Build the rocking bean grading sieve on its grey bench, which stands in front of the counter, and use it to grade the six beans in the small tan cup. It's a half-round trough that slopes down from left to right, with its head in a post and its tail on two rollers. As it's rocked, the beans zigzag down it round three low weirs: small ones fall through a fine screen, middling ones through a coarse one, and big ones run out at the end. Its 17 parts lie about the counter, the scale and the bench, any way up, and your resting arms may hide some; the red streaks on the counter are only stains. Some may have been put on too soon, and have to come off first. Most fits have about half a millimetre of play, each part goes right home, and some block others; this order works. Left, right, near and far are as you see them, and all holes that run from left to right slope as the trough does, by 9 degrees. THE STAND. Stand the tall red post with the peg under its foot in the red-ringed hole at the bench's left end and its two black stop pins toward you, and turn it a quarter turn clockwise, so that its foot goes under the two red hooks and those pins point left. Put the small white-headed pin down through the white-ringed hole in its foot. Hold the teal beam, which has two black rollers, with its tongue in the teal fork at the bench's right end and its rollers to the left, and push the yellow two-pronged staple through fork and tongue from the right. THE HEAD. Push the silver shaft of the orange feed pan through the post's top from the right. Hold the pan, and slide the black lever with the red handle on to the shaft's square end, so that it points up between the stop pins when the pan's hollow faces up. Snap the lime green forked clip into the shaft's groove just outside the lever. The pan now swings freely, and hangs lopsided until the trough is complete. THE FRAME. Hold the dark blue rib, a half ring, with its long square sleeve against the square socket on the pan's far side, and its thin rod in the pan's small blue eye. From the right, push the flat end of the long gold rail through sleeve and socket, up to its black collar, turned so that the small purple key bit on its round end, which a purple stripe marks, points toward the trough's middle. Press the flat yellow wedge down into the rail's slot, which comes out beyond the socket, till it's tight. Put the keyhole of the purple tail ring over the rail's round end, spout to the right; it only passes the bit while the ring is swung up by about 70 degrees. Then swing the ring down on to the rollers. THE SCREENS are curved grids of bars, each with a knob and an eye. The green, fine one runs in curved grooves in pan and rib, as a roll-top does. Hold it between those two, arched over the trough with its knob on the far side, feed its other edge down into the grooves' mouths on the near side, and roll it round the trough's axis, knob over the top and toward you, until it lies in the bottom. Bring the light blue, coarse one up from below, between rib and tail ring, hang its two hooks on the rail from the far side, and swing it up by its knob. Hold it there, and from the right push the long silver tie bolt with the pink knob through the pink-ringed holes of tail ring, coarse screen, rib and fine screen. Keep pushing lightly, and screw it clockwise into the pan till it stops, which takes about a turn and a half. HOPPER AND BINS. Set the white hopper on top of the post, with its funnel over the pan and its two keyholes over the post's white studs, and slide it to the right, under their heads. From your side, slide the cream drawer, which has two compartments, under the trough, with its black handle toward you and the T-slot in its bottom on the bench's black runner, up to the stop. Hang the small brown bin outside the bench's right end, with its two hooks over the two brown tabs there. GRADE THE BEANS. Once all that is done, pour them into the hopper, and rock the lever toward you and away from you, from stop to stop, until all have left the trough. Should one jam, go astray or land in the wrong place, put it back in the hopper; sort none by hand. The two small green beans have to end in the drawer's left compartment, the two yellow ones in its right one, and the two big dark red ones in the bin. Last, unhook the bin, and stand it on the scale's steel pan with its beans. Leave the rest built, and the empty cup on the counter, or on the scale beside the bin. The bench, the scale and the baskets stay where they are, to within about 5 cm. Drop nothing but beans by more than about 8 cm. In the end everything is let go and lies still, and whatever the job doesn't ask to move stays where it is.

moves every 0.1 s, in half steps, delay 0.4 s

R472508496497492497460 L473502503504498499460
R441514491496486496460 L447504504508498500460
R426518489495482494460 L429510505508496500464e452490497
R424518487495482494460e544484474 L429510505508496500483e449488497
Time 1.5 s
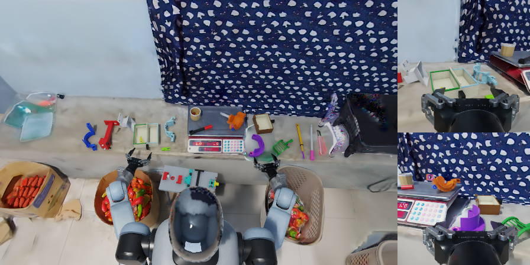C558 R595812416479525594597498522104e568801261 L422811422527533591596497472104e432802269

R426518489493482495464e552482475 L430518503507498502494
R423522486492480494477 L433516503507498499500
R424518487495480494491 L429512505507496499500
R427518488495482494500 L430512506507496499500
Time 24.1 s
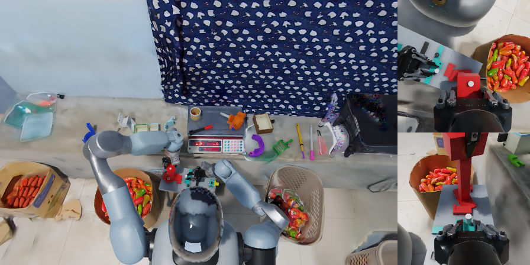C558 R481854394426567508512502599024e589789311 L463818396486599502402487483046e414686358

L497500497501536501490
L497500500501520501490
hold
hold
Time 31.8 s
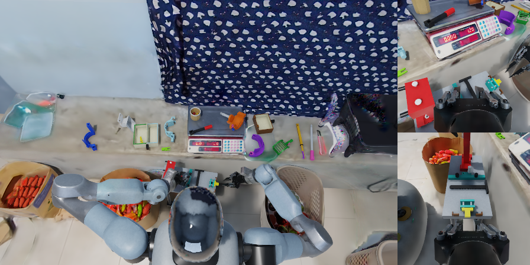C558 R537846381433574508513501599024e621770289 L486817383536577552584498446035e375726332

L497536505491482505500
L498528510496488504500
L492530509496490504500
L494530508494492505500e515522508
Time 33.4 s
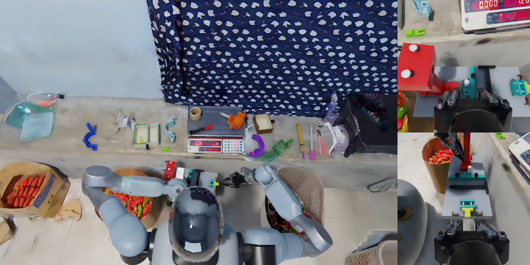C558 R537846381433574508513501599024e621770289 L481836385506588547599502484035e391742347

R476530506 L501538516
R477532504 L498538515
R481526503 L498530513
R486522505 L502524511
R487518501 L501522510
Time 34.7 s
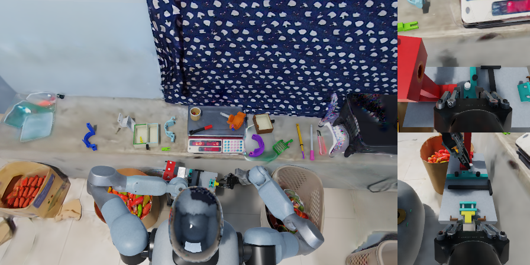C558 R529854382432573508513501599024e616776291 L482847390506588546599502484035e395746348

R501502501500500500475 L501502499500498500466
R500502500500500500475 L501502499500500500466
R500502500500500500485 L501502499500500500477
R500502500500500500485 L500500500500500500488
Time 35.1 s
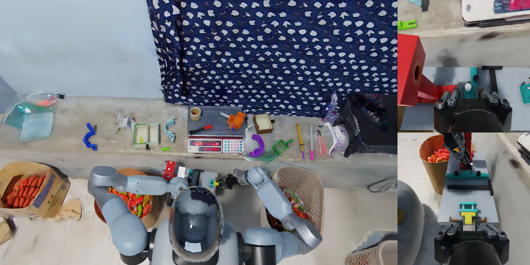C558 R528856383432573508513501599024e614777292 L482849391506588546599502484035e395746348

R500502500500500500485 L499500501500500500488
L500500500500500500488
hold
hold
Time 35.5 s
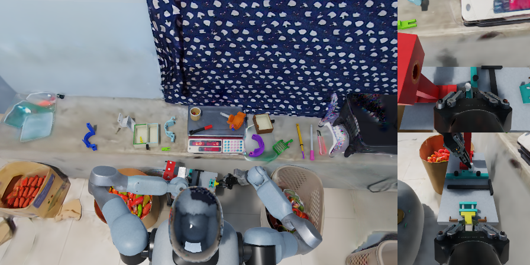C558 R528856383432572508512501599015e615777292 L483849391505588546599502484013e396747348

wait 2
R501498499 L500496500
R501496499 L500490500
R509498498 L500486500
R513498496 L501484501
R510498496 L501490501
R511498498 L501490501
R513500496 L500488500
R513500496 L500488500
R511500498 L500488500
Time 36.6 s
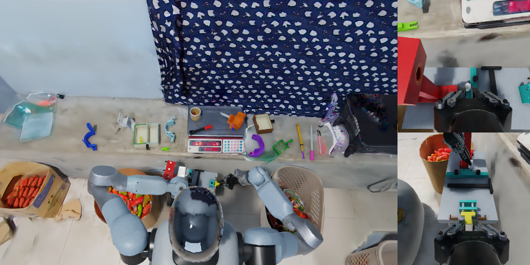C558 R530856382432573508513501599015e615776292 L482847391505588546599502484013e395746348

R514500498 L500488500
R514500498 L501488501
R514500498 L501488501
R514500498 L501486501
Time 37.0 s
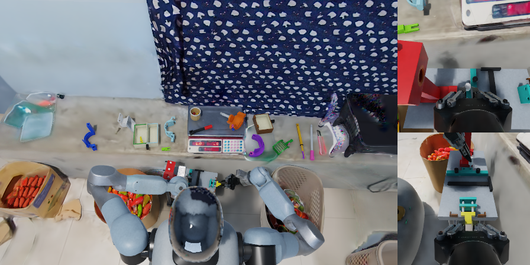C558 R531856382432573508512501599015e616775291 L482846391505588546599502484013e395745348

R513500496 L501488501
R513500496 L501492501
R516500497
R514500498
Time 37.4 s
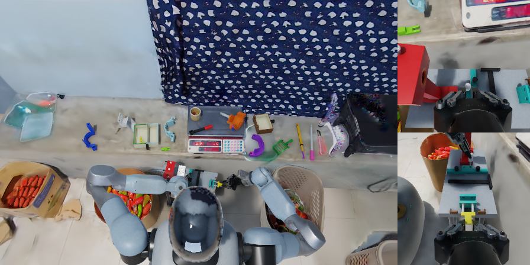C558 R534857382432573508512501599015e617775290 L482844391505589546599502484013e394744348

R507500499
hold
hold
hold
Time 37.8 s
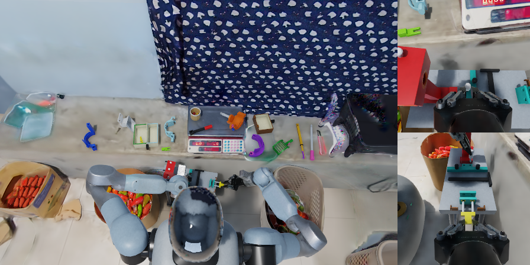C558 R536857381432573508512501599015e618774289 L482843391505588546599502484013e394744348

hold
L501466499501506499490
L504430496504510496490
L510412502510520491490
L513414502511530488490
L503428519512532489490e438462446
L501438534512534489490e445468445
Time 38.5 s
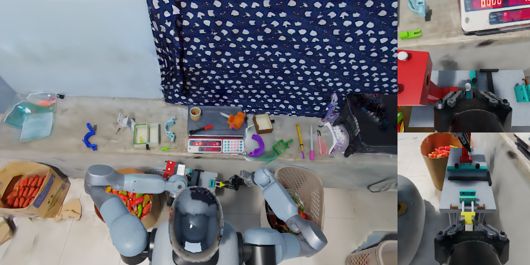C558 R537857381432573508513501599015e618774289 L482838391507588547598502482013e392741347

L498450545510532491490
L494454559512530489490
L491458565510530491490
L485462567510530493490
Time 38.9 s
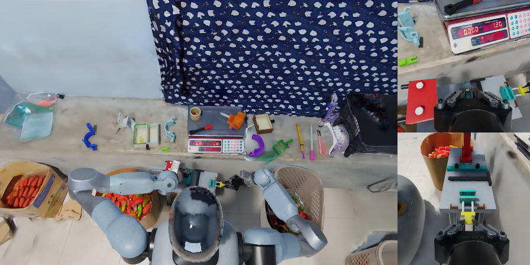C558 R537857381432573508513501599015e618774289 L484822394525583550592496460013e381733339

L484466566510530493490
L480472561510530493490
L470484551509532498490
L464494543507532499490
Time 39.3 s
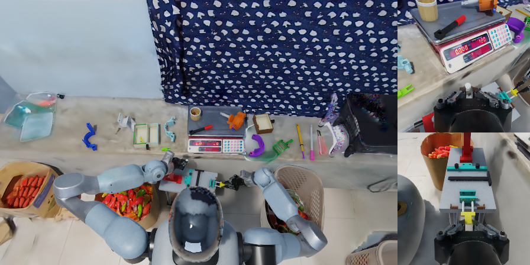C558 R537857381432573508513501599015e618774289 L485813404544577547578493438013e374727331

L456504534504532502490
L450514526503532506490
L447526513501532507490
L443536503500532508490
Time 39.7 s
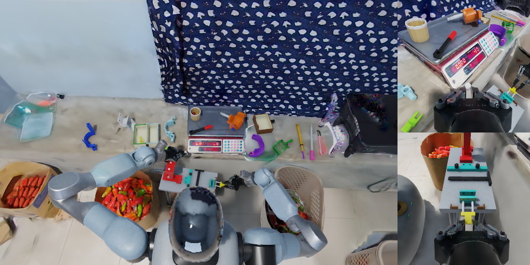C558 R537857381432573508513501599016e618774289 L483808414558572538559495420013e373723330

L438546491498530513490
L438546488499526514490
L457534491498518510490e505510506
L460536485498518510490e507512507
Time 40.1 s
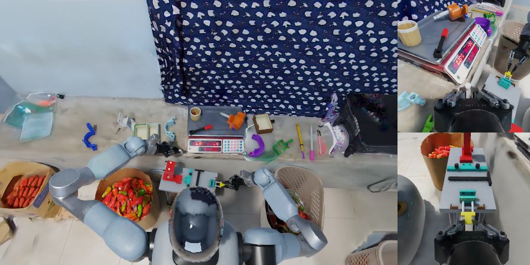C558 R537857381432573508513501599016e618774289 L474811417564573523537498407013e374721332

L457544476499524511490
L461542481498520510490
L464544478498520510490
L462550470501524513490
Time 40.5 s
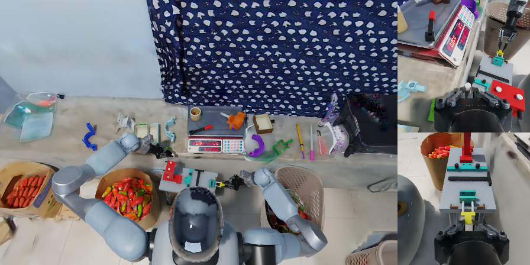C558 R537857381432573508513501599016e618774289 L463819414561579510517499401013e376721335

L466546468499520511490
L479548465501518510490
L488552460502518511490
L493552456501516510490
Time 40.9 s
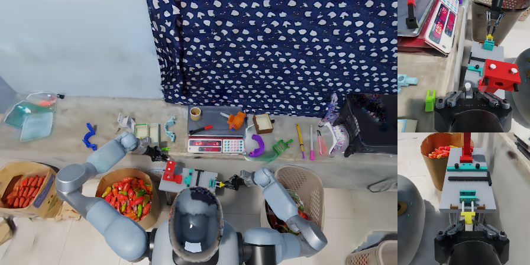C558 R537857381432573508513501599016e618774289 L456826410556583502503500400013e377722336

L500532470501510504490e499516496
L503526476500506503490e497518494
L507526478500506503490
L508526476500506503490
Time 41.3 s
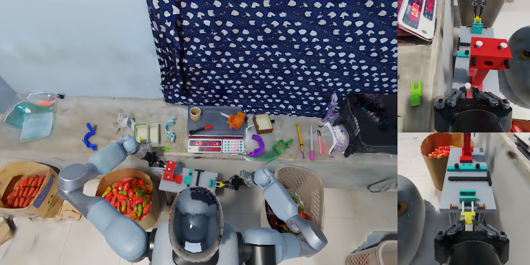C558 R537857381432573508513501599016e618774289 L452835403549587496490502401013e378723337

L508516485
L506514486
L509516489
L509518486
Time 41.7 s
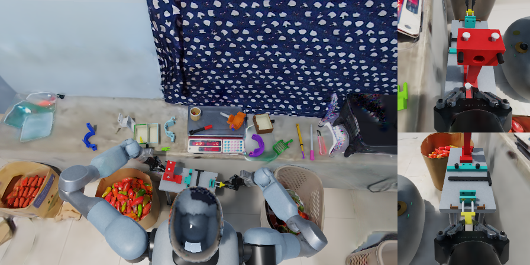C558 R537857381432573508513501599016e618774289 L452840399547588495485502401013e378725337

L508516488
L508514488
L508516488
L508514488
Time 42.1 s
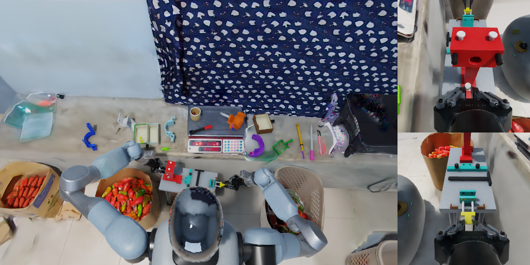C558 R537857381432573508513501599016e618774289 L454843398547588495484502401013e378726337

L503508492
L500504494
L502504496
L502504496
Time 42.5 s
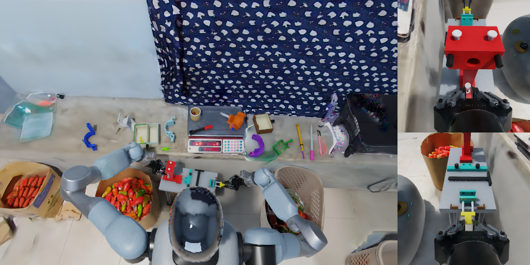C558 R537857381432573508513501599016e618774289 L455845396547588495484502401013e379727337

L500504497
L499504496
hold
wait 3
L498500504
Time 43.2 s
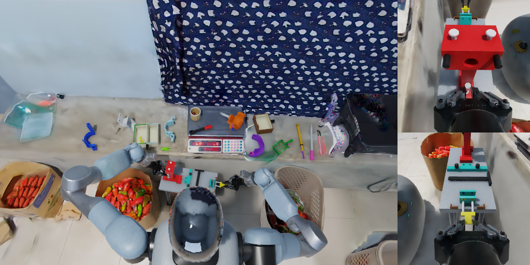C558 R537857381432573508513501599016e618774289 L455846395546588494484502401014e379727338

L497500505
L497500505
hold
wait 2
L501506501501500499490
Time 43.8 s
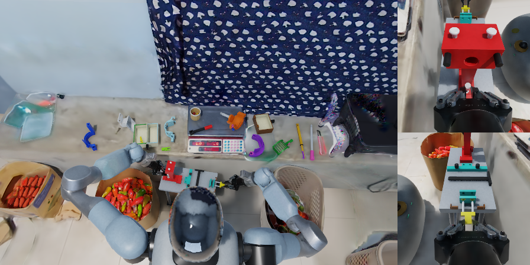C558 R537857381432573508513501599016e618774289 L455846396546588494484502401014e379727338

L503512503
L501510501
L501510501
L500514500
L500500500
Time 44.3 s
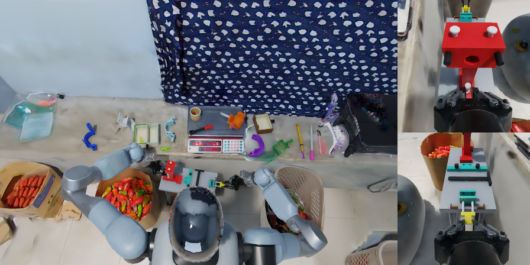C558 R537857381432573508513501599016e618774289 L455846396547588494484502401014e379728338

hold
hold
hold
hold
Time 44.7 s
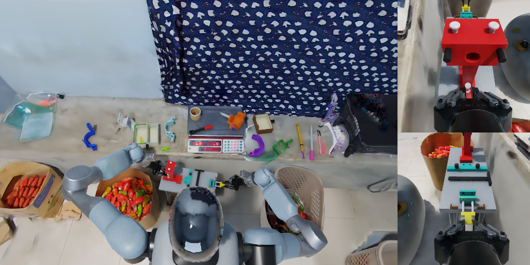C558 R537857381432573508513501599016e618774289 L455848396547588494484503401013e380728338

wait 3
L500506500
L500512500
L500518500499500499490
L501518501
L503518500
L503516500
L503512500
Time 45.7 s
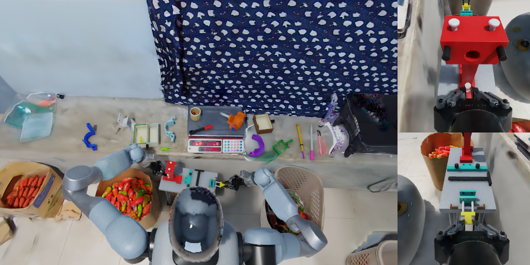C558 R537857381432573508513501599016e618774289 L455848396547588494484503401013e380729338

L503504500
hold
hold
hold
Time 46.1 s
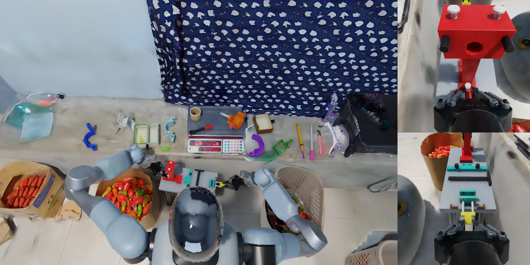C558 R537857381432573508513501599016e618774289 L455851396547588494484502401013e381730339

hold
hold
hold
L503502500500498497514
L503502500500498497507
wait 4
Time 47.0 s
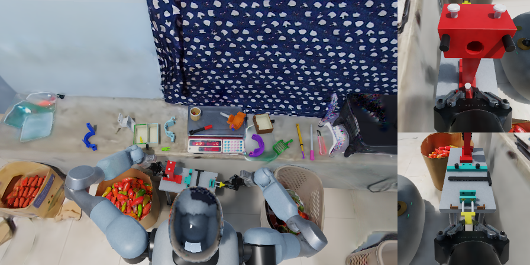C558 R537857381432573508513501599016e618774289 L455852396548588494484502401018e381730339

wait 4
L484472503
L469446504
L478428487499486499510
L496426466496476498510
L516434443492472497507
L527438438493470495500
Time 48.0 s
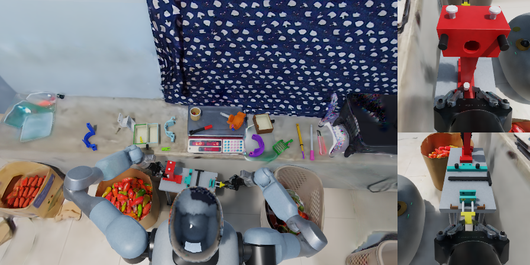C558 R537857381432573508513501599016e618774289 L453849396548587494484502401020e379729337

L533452438495470497500e463494423
L534462445495468497500e470500430
L539478454497468497500
L538494461499468499500
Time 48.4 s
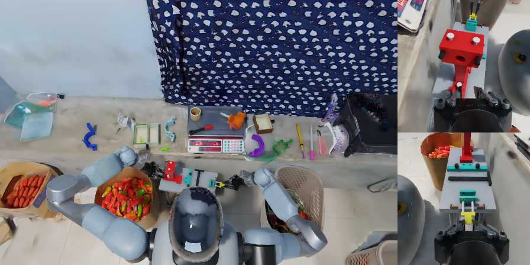C558 R537857381432573508513501599016e618774289 L451836389549587500504498400029e370723325

L539504465497468500500
L536508471499468501500
L537510475499468501500
L537514475499468501500
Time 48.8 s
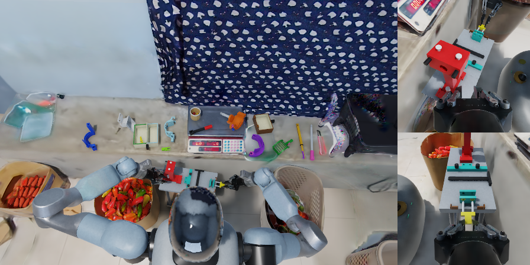C558 R537857381432573508513501599016e618774289 L456830380549587511530496405029e365723312

L538516477499468501500
L540516475499468501500
L541514477500468500500
L541514477500468500500
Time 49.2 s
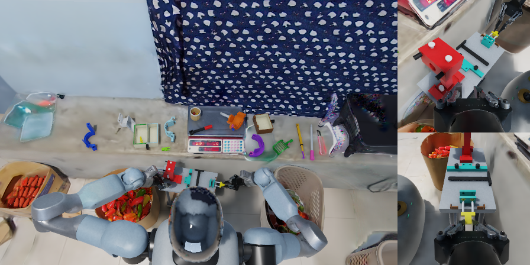C558 R537857381432573508513501599016e618774289 L462832376542587525557496418029e364725310

L538516477499468501500
L539516478499468501500
L541516480500468500500
L541516477500468500500
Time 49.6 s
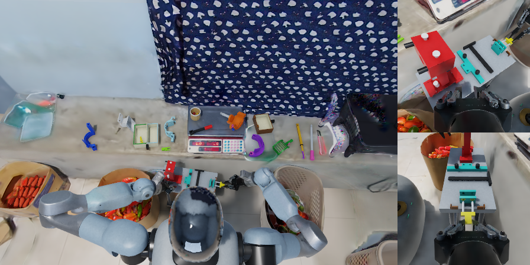C558 R537857381432573508513501599016e618774289 L467835374533588534575497434029e366730315

L537516478499472501500
L534514481499476501500
L526512487500480500500
L516508491499490499500
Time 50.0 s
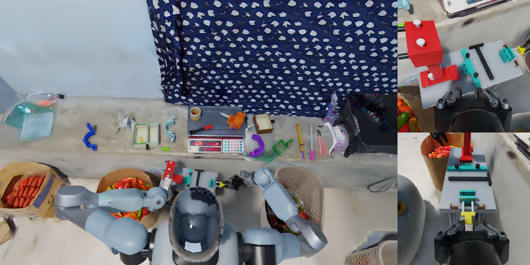C558 R537857381432573508513501599016e618774289 L473839371522588542590499456029e373740324

L510506493500492500500
L511506498500488500500
L517508492500488500500
L514508495500488500500
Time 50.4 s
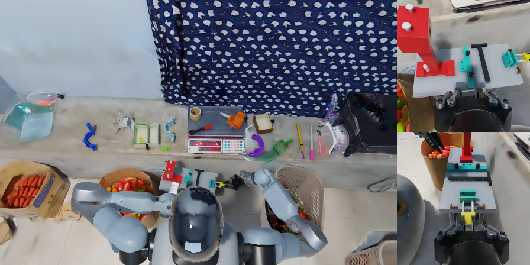C558 R537857381432573508513501599016e618774289 L479841367514588545596500471029e381750331

L516508494500488500500
L510504496500492500500
L507502496
hold
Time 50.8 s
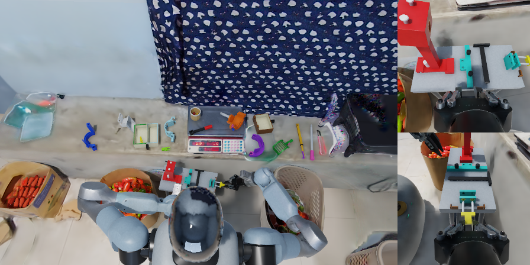C558 R537857381432573508513501599016e618774289 L480843366510588546598500480029e385755333

hold
hold
L505520506
L509536513
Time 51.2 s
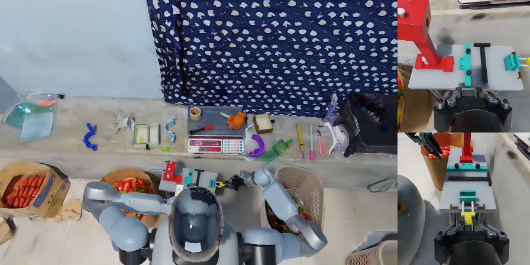C558 R537857381432573508513501599016e618774289 L482843366507588546599500484029e389758335

L505538512500498503500
L502530511
L504524510
L501520510
L501512504
L501512504
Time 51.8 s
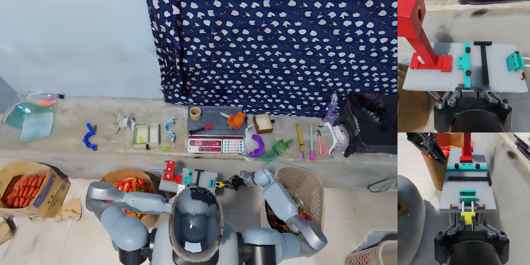C558 R537857381432573508513501599016e618774289 L483849368507588547599500485029e391760335

L503512506
L501514507
L503514506
L501512504
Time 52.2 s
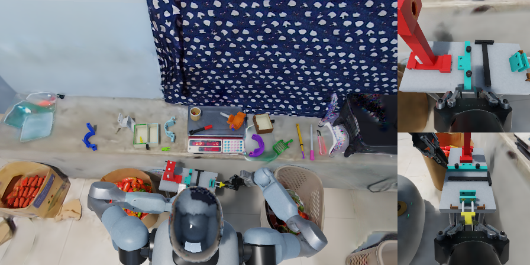C558 R537857381432573508513501599016e618774289 L484853370506588547599501485029e392761336

L501508501
hold
L502502496500502500471
L500500497500502500471
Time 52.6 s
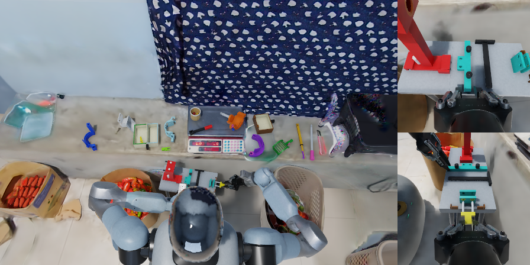C558 R537857381432573508513501599016e618774289 L484855371506588547599501485029e393762336

L500500497499500499481
L500500497499500499484
L500500497499500501484
L500500497499500501484
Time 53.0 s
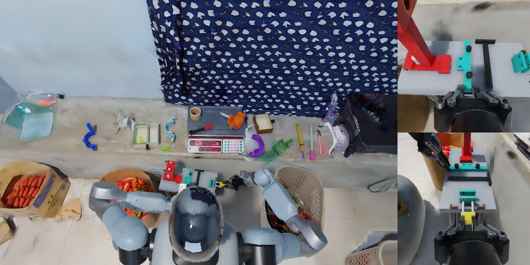C558 R537857381432573508513501599016e618774289 L484855372506588547599501485018e393762336

hold
hold
hold
hold
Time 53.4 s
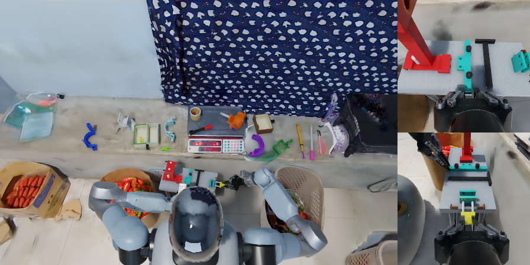C558 R537857381432573508513501599016e618774289 L484855371506588546599501485017e393762336

L503468500500500497490
L506436500499500496490
L521430505500500482490
L537444505499500466490
L531466499496500463490
L531476499495500464490
